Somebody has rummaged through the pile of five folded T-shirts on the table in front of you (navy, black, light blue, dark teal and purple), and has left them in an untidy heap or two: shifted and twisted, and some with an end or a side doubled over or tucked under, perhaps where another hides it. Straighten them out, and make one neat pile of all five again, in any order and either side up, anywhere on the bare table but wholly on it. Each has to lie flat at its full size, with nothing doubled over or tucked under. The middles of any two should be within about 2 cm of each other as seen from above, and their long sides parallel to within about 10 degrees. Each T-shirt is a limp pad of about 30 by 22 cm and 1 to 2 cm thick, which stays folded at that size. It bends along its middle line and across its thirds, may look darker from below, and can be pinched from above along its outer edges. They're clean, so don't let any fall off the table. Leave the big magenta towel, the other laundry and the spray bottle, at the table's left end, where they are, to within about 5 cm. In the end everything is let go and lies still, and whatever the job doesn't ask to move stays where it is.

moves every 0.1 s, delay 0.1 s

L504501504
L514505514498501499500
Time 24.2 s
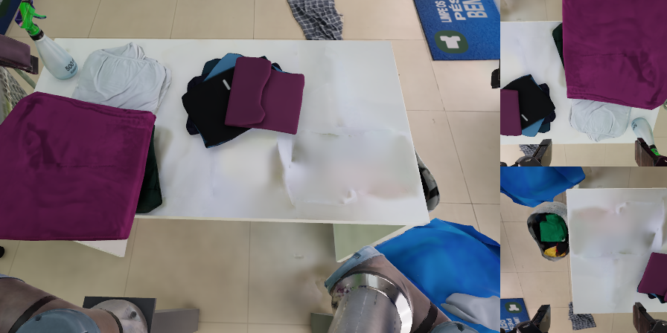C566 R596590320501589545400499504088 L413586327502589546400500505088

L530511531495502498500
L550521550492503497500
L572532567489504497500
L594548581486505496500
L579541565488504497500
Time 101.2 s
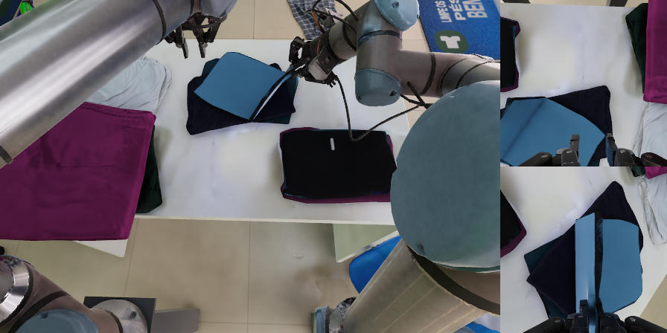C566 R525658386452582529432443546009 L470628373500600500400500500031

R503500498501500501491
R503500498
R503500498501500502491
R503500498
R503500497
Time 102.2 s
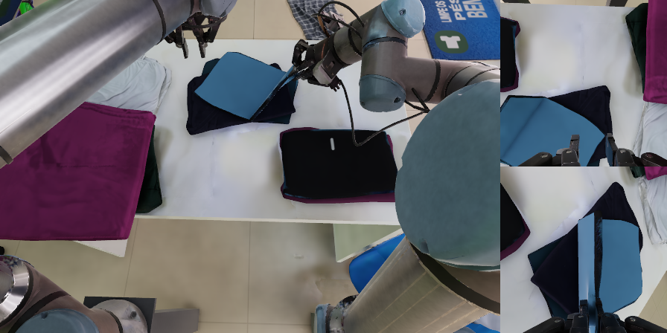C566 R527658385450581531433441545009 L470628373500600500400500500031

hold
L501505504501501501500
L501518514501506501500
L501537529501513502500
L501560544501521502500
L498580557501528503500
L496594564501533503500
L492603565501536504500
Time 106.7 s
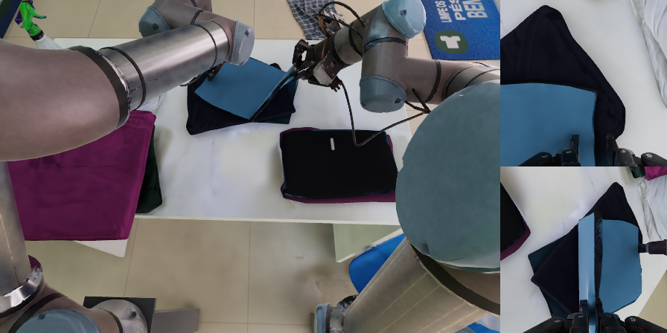C566 R527658384450581531433441545009 L467678402495600503415495553031

L500505499
L500505499
L500505499
L500505499
L500505499
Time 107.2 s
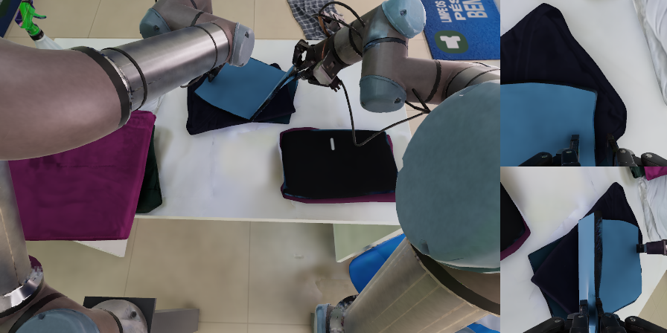C566 R527658384450581531433441545009 L467679402495600503415495553031

L500505499
L500505499
L500505499
L500505498
L500505498
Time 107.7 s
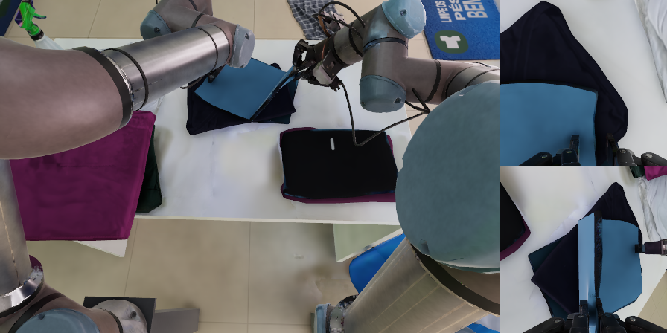C566 R527658384450581531433441545009 L467680402495600503415495553031

L500505498
L500506498
L500500500
L500500500
hold
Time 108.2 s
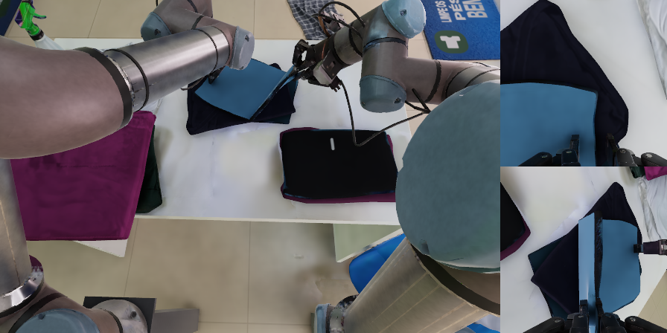C566 R527658384450581531433441545009 L467681402496600503415495553031

hold
L500499500500500500469
L500499500500500500469
L500499500500500500469
hold
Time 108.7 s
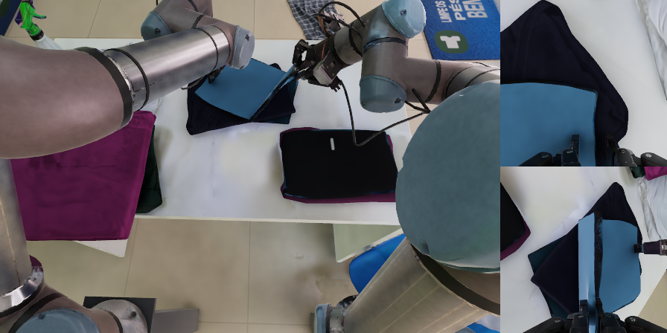C566 R527658384450581531433441545009 L467681402495600503415495553023

L500499500500500500484
L500499500500500500491
L500500500500500500491
L500500500500500500491
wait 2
R500499500 L499494501
L498488502
R500498500 L497482503
R500497500 L496478503
